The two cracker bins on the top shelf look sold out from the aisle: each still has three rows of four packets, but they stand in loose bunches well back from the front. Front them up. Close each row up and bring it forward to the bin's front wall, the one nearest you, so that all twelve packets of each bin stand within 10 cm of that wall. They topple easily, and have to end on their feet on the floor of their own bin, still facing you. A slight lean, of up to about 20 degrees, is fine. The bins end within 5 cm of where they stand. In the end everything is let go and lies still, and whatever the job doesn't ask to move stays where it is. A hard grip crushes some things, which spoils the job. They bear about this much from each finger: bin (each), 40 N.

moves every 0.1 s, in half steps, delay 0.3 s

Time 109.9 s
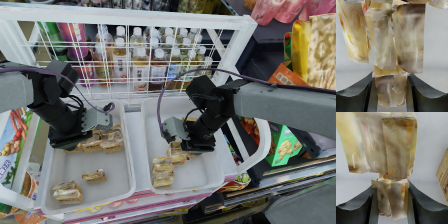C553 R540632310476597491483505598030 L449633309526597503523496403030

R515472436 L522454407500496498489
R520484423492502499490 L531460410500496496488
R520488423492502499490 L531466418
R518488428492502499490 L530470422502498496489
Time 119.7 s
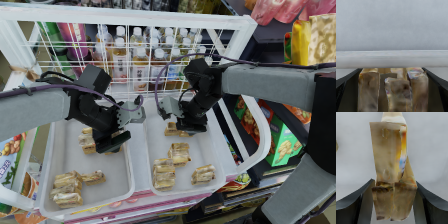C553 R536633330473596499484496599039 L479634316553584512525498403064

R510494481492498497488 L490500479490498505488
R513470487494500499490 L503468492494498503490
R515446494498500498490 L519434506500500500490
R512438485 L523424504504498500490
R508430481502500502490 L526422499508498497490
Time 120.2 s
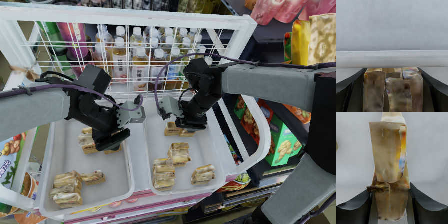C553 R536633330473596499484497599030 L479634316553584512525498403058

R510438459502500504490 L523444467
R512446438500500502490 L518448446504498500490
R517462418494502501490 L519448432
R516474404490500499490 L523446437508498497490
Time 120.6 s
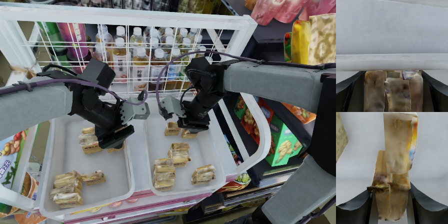C553 R538630328474597497485499599030 L482630315554584511526496403057

R514480402488500499490 L522448445512496497490
R512478404490500501490 L521452450512496497490
R512478406490500501490 L521454450512496497490
R510478408492498503490 L521456450512498497490
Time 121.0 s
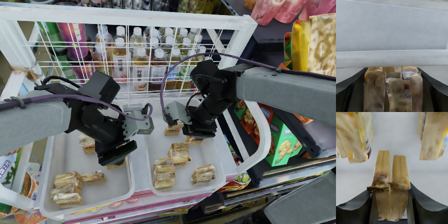C553 R540627318475597496486501599030 L485629301553585505525490404057

R504478427494498505490 L523454467517498494490
R498480446499498506490 L523452486521498492490
R494496464499500506490 L517474504521498492490
R493512473501498506490 L511498511519498494490
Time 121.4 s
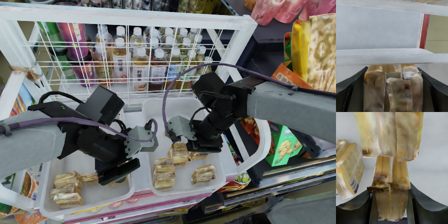C553 R543626306476597493485504599030 L487628289553585503525488404058

R497528476499498506490 L503518508514498499490
R498534480498498504490 L496526504508498501490
R493518491499498506490 L501510510510498499490
R493506495 L501500514510498499490
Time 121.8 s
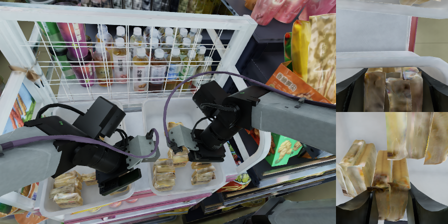C553 R544629300477597490485506599030 L489630285554584505524490404057

R494498497 L501496512508498499490
R496498496 L501496510506498501490
R495498494 L501494510506498501490
R495498494 L499494508
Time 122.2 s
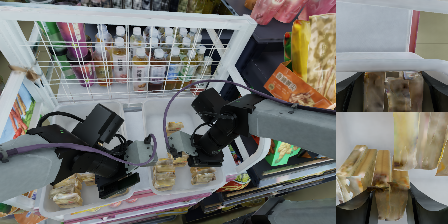C553 R544632299476597490485506599030 L489633285555584506525491403058

R495498494 L499496506504500502488
R496496496 L501494506504500502488
R496496496 L501494506504500502488
R496496498 L500494504
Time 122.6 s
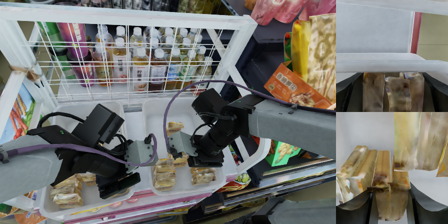C553 R544632298476596490485507599030 L489633285554584507525492404058

R498496498 L500494504
L500494504
L502494502
L502494502
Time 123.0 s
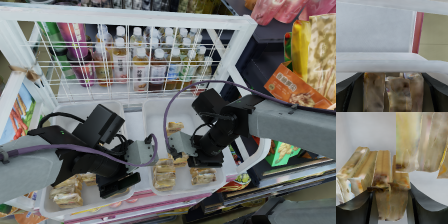C553 R543632298475596489485507599030 L488633286554584508526493404058

L502494502
L502494500500502498489
L502496500500502498489
L502496500500502498488
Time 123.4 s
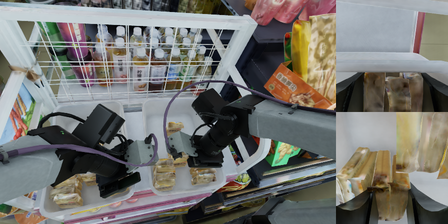C553 R543632298475596489484507599030 L488633286553584509526494404058

L502496500
L502496500
L502496500
L502496500
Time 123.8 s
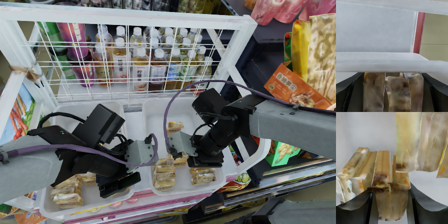C553 R543632298474596489484507599030 L488633286553584509526494404058

L502496500
L502496500
L502496500
R509502489496500496514 L497502490494500503514
R516504476491500493510 L492508481490500505514
R516480476491500493507 L492482481490500505511
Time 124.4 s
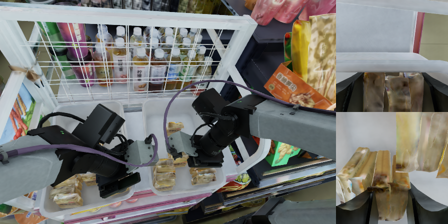C553 R543632298474596489484507599030 L488633286553584508525494403058

R516456478491500493500 L490462481490498505500
R514434482491502493500 L492436483492498503500
R509418491493502495500 L495420488
R495416509502504500500 L494416497500500502500
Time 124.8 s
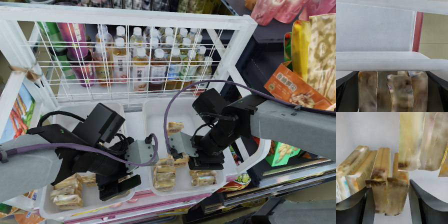C553 R544631297475596489484507598040 L488632286553585507525493403071

R484416522507506505500 L492422499502502504500
R461444532509506511500 L467458495501502514500
R444468536510508517500 L445488492502502522500
R425504530506504515540 L414518489499500532473
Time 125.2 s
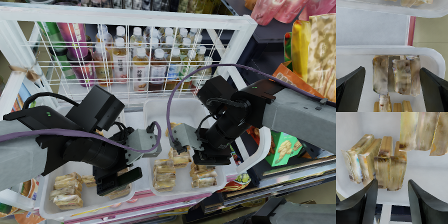C553 R543620297474596489484507598040 L489620287554584508524494403071

R407524534506502517540 L391534494500498538473
R411532536503502514525 L393540495498494536484
R423530534503502514500 L404544488495494533500
R447516532505506512500 L434536483495496525500
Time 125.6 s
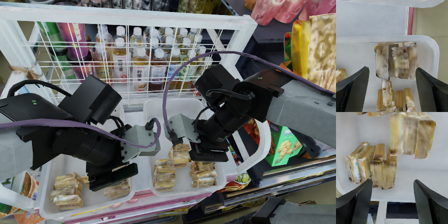C553 R537616299470595491484504599066 L484615286549587508522497402053

R463506528505506510500 L454526483496498519500
R473502525505506508500 L466518487498498514500
R478502522503504506500 L468516487497496512500
R480502522503504506500 L470516487497496512500
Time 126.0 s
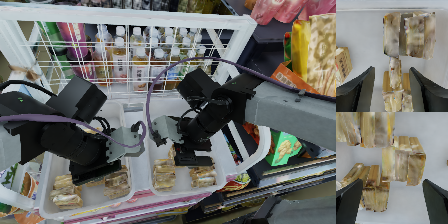C553 R529620300467594491482503598079 L475619287541591509523499403045

R480504522502502504500 L470516487495496513500
R482502520 L475512491497496510500
R486498516 L483508494497496506500
R491496511 L489506495
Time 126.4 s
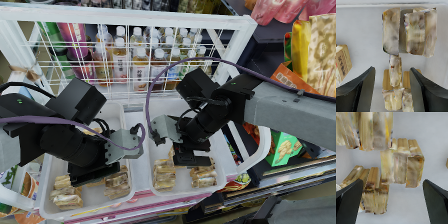C553 R529620301466594491483503599079 L474619286540591509523499403045

R496496504 L496502498
hold
hold
hold
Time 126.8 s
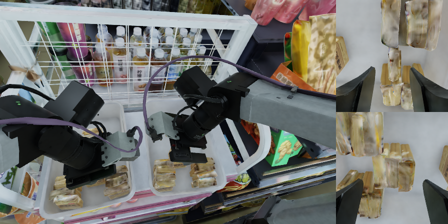C553 R526620303465593492484502599079 L471621285536593508524499403045

hold
R497518506502500502500 L504516504504500498500
R492534515507500505500 L509532509508500497500
R495554511504500504500 L507552507506500497500
R506572499 L510556515508500497500
R515574488496500496500 L512554515506500497500
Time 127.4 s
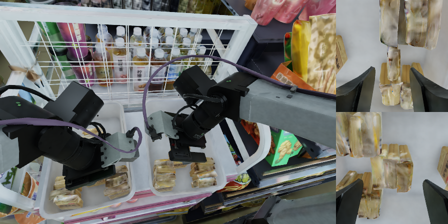C553 R525620304464593494484501599079 L470622284535594507525498403045

R517564486496500496500 L509554513
R511542491 L509542513
R509526493 L509532513
R509518493 L512522515
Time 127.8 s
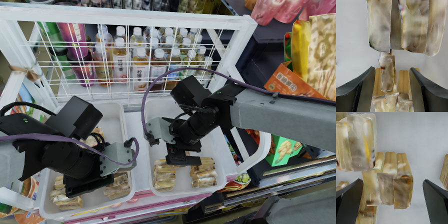C553 R525628304463593494484500599079 L469628282535594507525498403045

R511518491 L512520515
R515518488 L509520511
R513514489 L509522509
R507508493 L507518507
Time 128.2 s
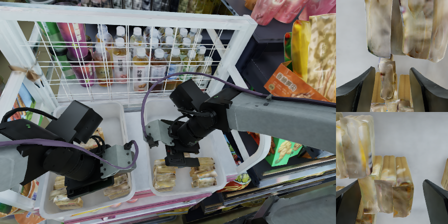C553 R525631305463593494484500599079 L469631283535593508525499403045

R504502500 L507510505
L504504502
hold
hold
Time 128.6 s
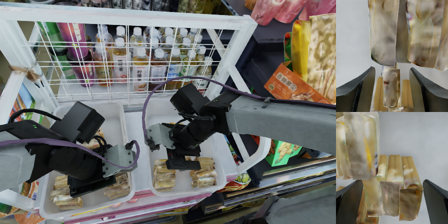C553 R526633303464593493484501599079 L470633284535593508525499403045

hold
hold
hold
R502500498500500498460 L498500498496500500462
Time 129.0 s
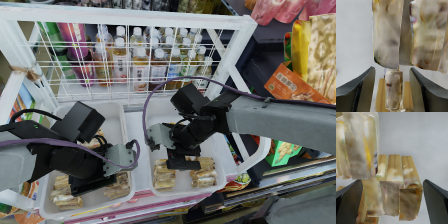C553 R526633303464593493484501599079 L470633285536593509525500403045

R502498498498500498460 L498500498496500500462
R502498498498500498467 L498498498498500500479
R500496500500500500484 L502494498498502500493
R511496487493500495486 L494494485492502503493
R522498476489500489486 L487496471487502505493
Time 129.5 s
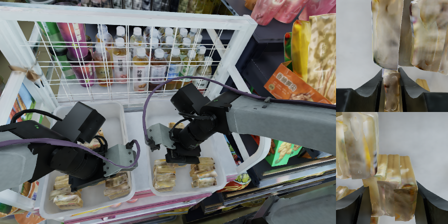C553 R526633303464593493484501599047 L470634284535593509525500403014

R521462474489500489486 L487460471487500505490
R521428474487500489490 L487426469485500506490
R512388485493502495490 L494388485492500503490
R496358504502502502490 L502358504504500498490
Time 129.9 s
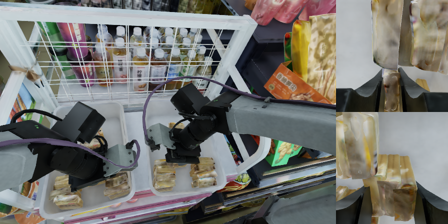C553 R526633303464593493484501599046 L470634284535593509525500403014

R495362494505504506490 L508360501507498493490
R499384476503506506490 L509374489507498493490
R514428438494504501490 L508416463499498494490
R519454415492502499490 L510448443493500495490
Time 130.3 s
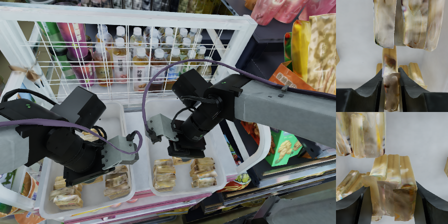C553 R526620303466594491484504599046 L470622284533594504525496403014

R508466425494500503490 L515462452499502494490
R502478441499500506490 L519468468505502489490
R502510464 L512496477505502491490
R501538476 L506524485503500492490
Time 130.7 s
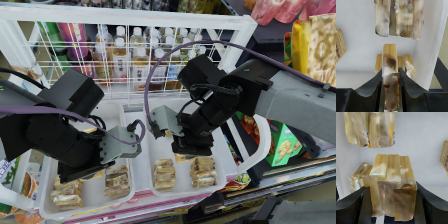C553 R527610298464593492484503599046 L472612282534594506526496403014

R499552486 L507540491503500492490
R488548499505502508490 L512542503507502491490
R481544506507502509490 L517540508509502489490
R479546508507502509490 L517544510509502489490
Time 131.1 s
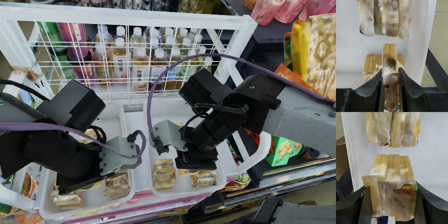C553 R529615291466593488484507598046 L471616277534594503526494404015

R482548504505502508490 L517546506507502491490
R484548500 L516546502505502491490
R487542495502500502490 L514542499501502494490
R491536491500500500490 L511538493499502494490
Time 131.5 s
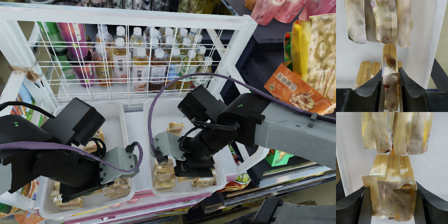C553 R530624290466593488484506599045 L471624276534594504526495404015

R493522491 L512522497
R493512495 L512508499501502494490
R492502499 L514498502503502494490
R494500499 L514496501501502494490
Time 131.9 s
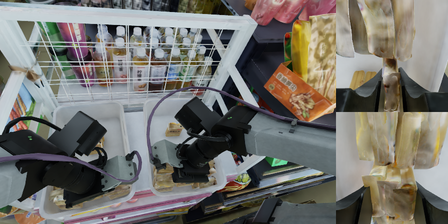C553 R530631289466593488483507598045 L471632274534594503526494404015

R494500499 L512496499
R496500496 L510496497
R496500498 L510496499
L508496497
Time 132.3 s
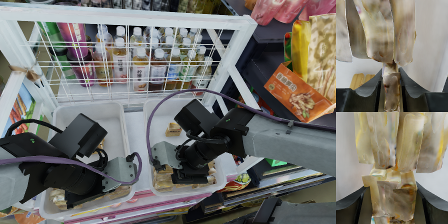C553 R530632289466593488483507598045 L471633275534594503525494403015

L506498497
L504498498
hold
hold
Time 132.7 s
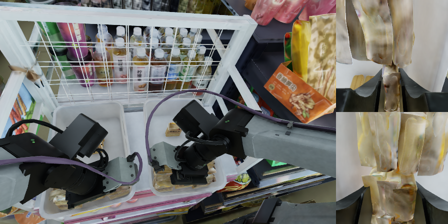C553 R529632288466593488484507598045 L472633275535594503525494403015

hold
hold
R511502493498500496514 L495500490496498502514
R520506484493500491511 L488504479490498505509
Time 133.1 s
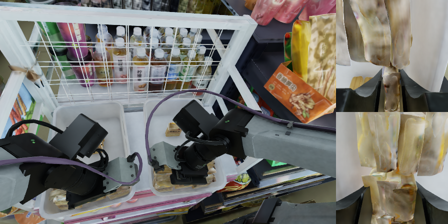C553 R529632288465593488484507598045 L472633274536593503525493403015

R520482482493500491508 L488480479490500505507
R519458486493500493500 L488458477490500505500
R517432488495500494500 L490432481492500505500
R509410493 L493408487
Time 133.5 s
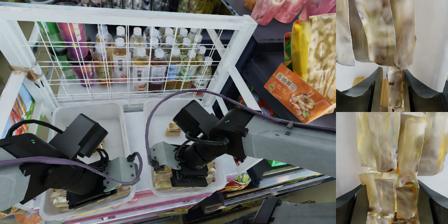C553 R529632288466593487484507598056 L472633274536593503525493403024

R500400504504498504500 L500396502502502500500
R495402509507496505500 L503398508508504497500
R497426525506494503500 L494424521506506499500
R498448540506492501500 L485448532502508502500
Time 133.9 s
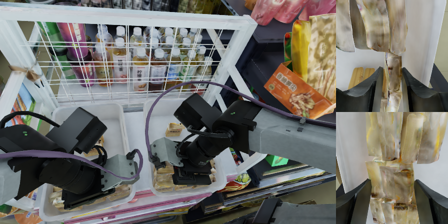C553 R529624288466593487484508598056 L472626274535594501525492404023

R498470573506494499489 L475468567502506502540
R494486599504496498489 L466486596502504504540
R488496618506496499493 L458506617501502506540
R485500622508496503500 L460514619503504506518
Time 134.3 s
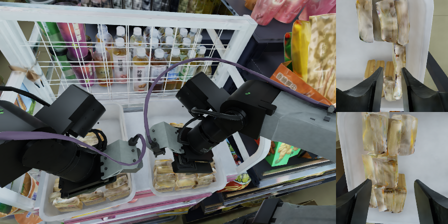C553 R526615292463592490482503598056 L473615277537593504523495403023

R485510620508496503500 L462522617502504504511
R483520621508496503500 L462530613
R485520602506496503500 L466530592498502504500
R487516586506498503500 L470528574
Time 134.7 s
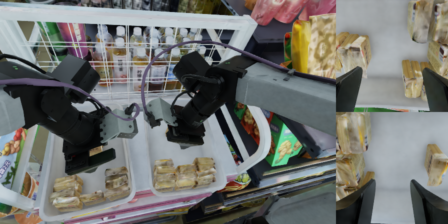C553 R525616311465593492485502599046 L469616297537593508525498403079

R490500555507498505500 L478516539
R494492535507496505500 L484506516
R496488523507496505500 L484502502
R496488519504498504500 L486502499
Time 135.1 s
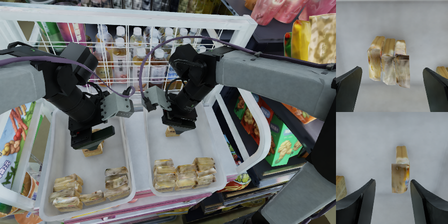C553 R523622325465594493485502599046 L465621313536593510526500403080

R498488518504498504500 L486502501
R498488518 L486500501
R499490514 L488502503
R501496508 L492504501
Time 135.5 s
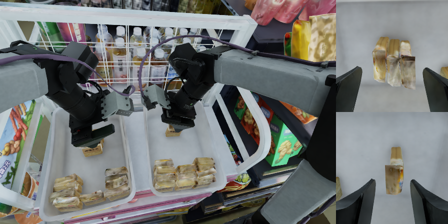C553 R522622326465594494485501599046 L465621314536593509525500403080

L496506498
hold
hold
hold
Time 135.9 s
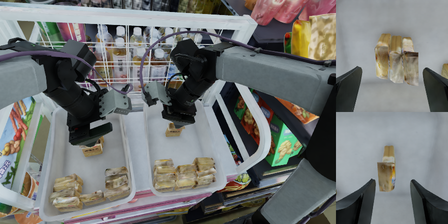C553 R522620328464593496484498599046 L464621314535593508524499403080

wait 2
R498502498500500502500 L498502500504498498500
R498504498502500504500 L498504500508498497500
R496518500 L498518502508498497500
R498534500504500504500 L500528504508500497500
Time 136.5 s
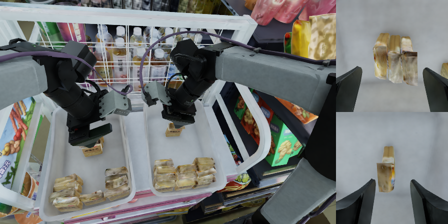C553 R522620328464593496484498599046 L463621314535593507524498403080

R501556494 L503536508510500497500
R505570489500500498500 L503546506508500497500
R507566489498500498500 L500550500
R507562489496500498500 L500548498504500500500
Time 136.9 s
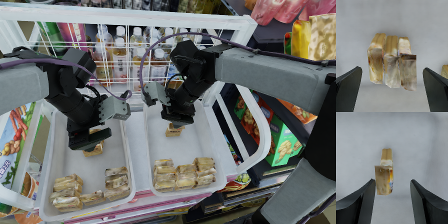C553 R521622329463593496484497599046 L463626312535594506524497403080

R505544489 L500534502
R505528491 L500522504
R503518494 L500514504
R505516491 L500514500
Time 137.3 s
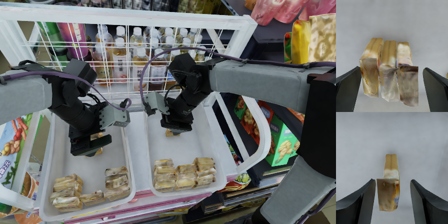C553 R522630327463593495484499599046 L462632311535594506524497403080

R507516489 L500514498
R507516489 L500514498
R507512489 L500510498
R503506494 L500506502
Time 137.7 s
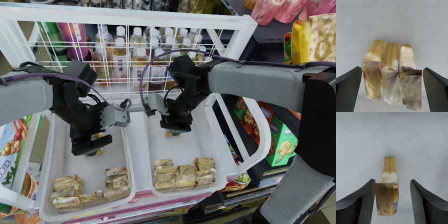C553 R522632328463593495484498599046 L463632312535593507524498403080

R500504498
R500500500
hold
hold
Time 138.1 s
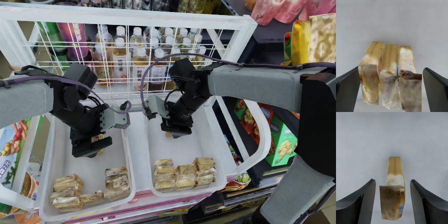C553 R523633326464593494484500599046 L463634312535593507524499403080

hold
R500498498500500498461 L500500496498500500460
R500498498500500498461 L500498496498500500460
R500496498500500498478 L500498496498500500467
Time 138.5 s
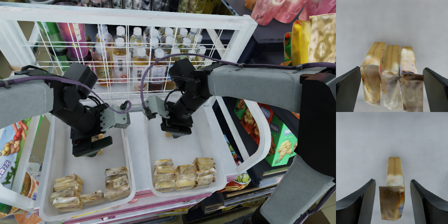C553 R523633327463593494484500599046 L463634312535593508524499403080

R500496500502502500492 L500496498498500500487
R507496487496502496493 L497496486492500501487
R515496474489500491493 L493498471486500503487
R515460474489500491490 L493462469486500503489
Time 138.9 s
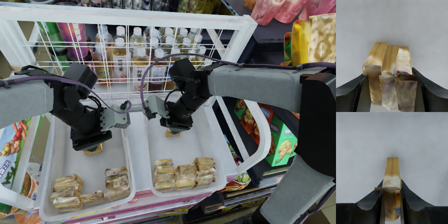C553 R523633327463593494484499599015 L463634312536593508524499403045

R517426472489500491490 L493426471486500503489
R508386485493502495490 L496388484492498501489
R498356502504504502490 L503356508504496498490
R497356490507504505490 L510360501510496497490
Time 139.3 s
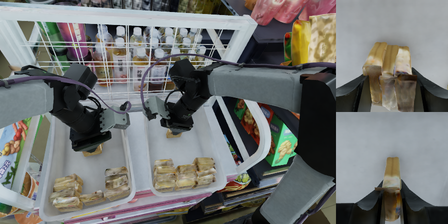C553 R524633325465593492483502599015 L462633310535594505524496403043

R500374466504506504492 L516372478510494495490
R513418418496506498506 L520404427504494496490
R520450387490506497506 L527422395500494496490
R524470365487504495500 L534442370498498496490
